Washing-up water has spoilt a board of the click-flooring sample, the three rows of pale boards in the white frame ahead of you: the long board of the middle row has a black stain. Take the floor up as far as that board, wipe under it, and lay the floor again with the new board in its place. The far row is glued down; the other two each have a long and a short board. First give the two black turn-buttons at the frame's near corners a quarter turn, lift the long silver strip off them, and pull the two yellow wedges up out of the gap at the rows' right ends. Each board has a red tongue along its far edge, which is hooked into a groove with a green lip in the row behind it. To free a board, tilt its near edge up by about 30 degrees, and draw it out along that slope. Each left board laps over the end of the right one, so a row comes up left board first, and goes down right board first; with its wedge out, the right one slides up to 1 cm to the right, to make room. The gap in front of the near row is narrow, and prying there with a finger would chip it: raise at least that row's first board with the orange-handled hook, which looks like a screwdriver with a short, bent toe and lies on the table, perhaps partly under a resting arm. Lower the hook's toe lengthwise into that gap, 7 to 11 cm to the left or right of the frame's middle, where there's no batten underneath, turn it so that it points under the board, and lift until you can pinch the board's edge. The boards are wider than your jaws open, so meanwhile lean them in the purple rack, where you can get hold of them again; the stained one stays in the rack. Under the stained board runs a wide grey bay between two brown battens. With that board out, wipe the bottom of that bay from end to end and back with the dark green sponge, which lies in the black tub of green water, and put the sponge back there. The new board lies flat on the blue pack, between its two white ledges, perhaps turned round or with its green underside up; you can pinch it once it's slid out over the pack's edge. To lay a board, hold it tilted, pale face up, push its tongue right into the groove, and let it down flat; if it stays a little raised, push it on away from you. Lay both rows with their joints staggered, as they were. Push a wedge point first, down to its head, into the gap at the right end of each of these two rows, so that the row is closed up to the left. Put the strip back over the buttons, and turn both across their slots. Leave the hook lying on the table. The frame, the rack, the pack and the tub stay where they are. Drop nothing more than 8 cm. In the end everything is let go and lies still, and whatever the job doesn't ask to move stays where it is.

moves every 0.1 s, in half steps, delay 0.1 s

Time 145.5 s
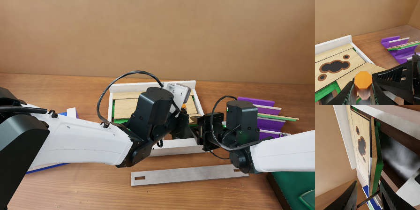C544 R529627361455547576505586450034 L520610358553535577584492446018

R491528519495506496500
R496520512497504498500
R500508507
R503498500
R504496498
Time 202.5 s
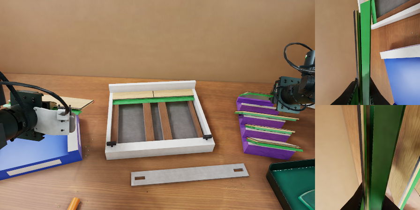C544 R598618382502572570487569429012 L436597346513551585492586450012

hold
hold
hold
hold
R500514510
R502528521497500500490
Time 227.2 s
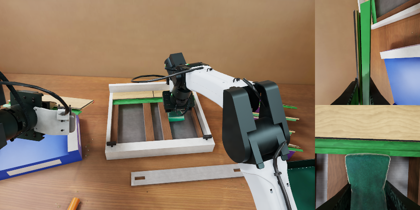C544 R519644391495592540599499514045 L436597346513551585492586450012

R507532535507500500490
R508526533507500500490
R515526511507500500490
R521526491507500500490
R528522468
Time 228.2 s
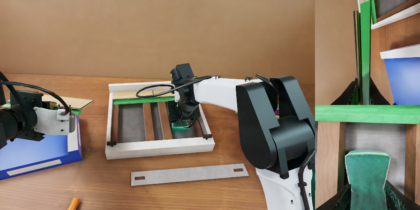C544 R523646381494590543599500514045 L436597346513551585492586450012

R533516435
R533516435
R530516442
R526516447
R521516468
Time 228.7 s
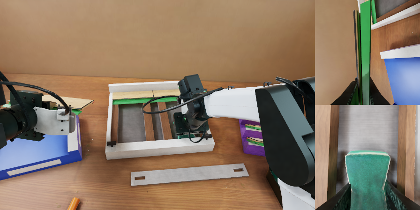C544 R527646368493590543599500514045 L436597346513551585492586450012

R516518482
R513524489495502496490
R513526489495502496490
R512526511495502496490
R509526531495502496490
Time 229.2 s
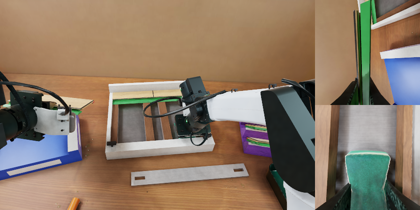C544 R528645366493589544599500515045 L436597346513551585492586450012

R507526555495502496490
R504528572
R505530575
R502530576
R502532576
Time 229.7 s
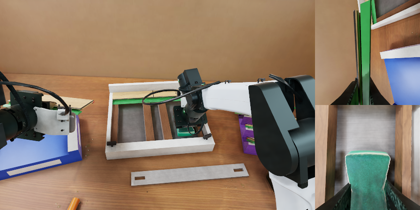C544 R527646377494590544599500513045 L436597346513551585492586450012

R502532576
R504536577
R505536575
R506538566
R506538556
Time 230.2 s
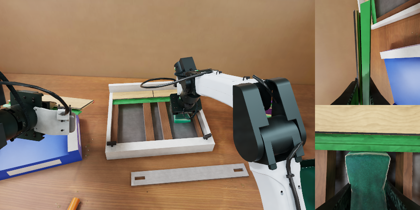C544 R525646391494590544599500513045 L436597346513551585492586450012

R507536545
R511532533
R512532521
R513532517
R510532497
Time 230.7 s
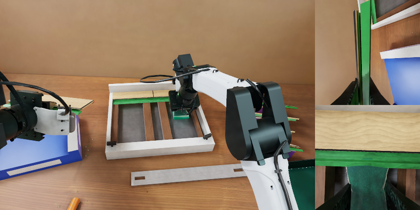C544 R524647396494591542599500514045 L436597346513551585492586450012

R506534475
R504534446
R505534422491500496490
R507536406486502495490
R503540394482502494490
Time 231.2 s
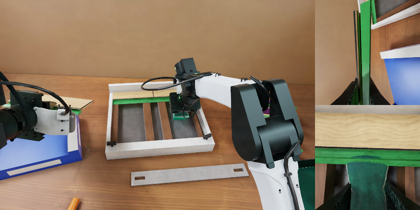C544 R524646395492587549599501514045 L436597346513551585492586450012

R496544396485502494490
R493548401485502494490
R496546420484502495490
R498544424484502495490
R498544427485502497490
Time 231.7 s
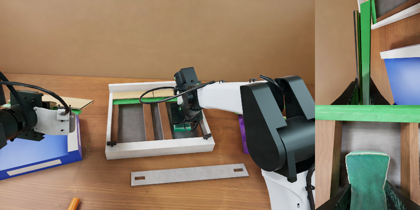C544 R524646381493588548599501514045 L436597346513551585492586450012

R497542426485502497490
R498542432486502495490
R500542443486500495490
R500542446486500495490
R499542447485500497490
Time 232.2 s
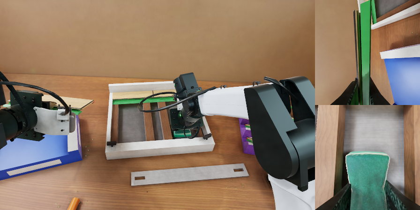C544 R524647375493588548599501514045 L436597346513551585492586450012

R500540446485502497490
R498540444485502497490
R500540443486502495490
R500540448486500495490
R501540454486500495490
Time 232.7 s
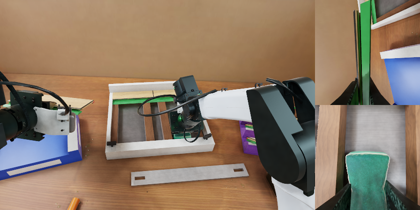C544 R523647372493588548599501514045 L436597346513551585492586450012

R502540460486500495490
R501540461486500495490
R501540461486500495490
R501540461486500495490
R501538464486500495490
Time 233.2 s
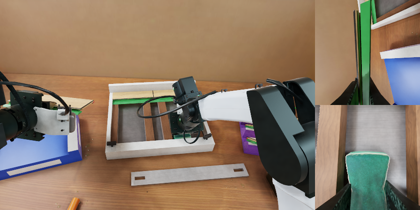C544 R523647371493587548599500513045 L436597346513551585492586450012

R502538467485500497490
R502536467487500498490
R500500500500500500490
hold
hold
R501502496
R501502496
R501502496
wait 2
R501502491
R502502484
R502504480
R503506475
R502506474
R502506474
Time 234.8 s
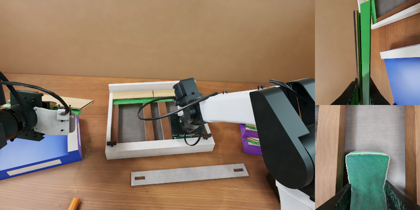C544 R524647369494588548599500513045 L436597346513551585492586450012

R502506477
R500508483
R498506489
R499506492
R499506492
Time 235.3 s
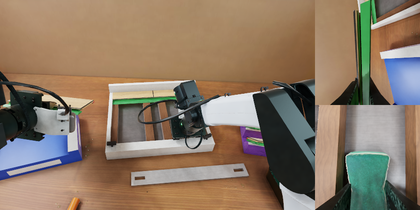C544 R524647366493588547599500514045 L436597346513551585492586450012

R499506492
R497504493
R497504493
R499504494
R499504494
R499504494
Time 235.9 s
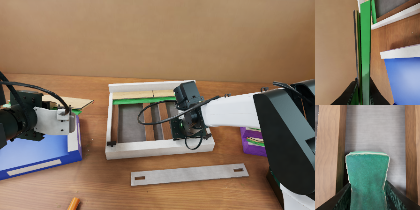C544 R524647366493588548599500513045 L436597346513551585492586450012

R500504497
R500504497
R500504497
R500504497
R500504497
R500504497
R500504497
hold
R499490514
R499476532
R497456545
R496440554
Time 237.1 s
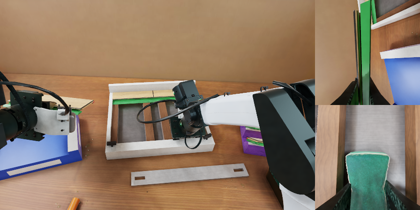C544 R524646366495589545599499513045 L436597346513551585492586450012

R496418556509500504490
R498404558512500504490
R500404557514500505490
R502406556516500505490
R502426548516500505490
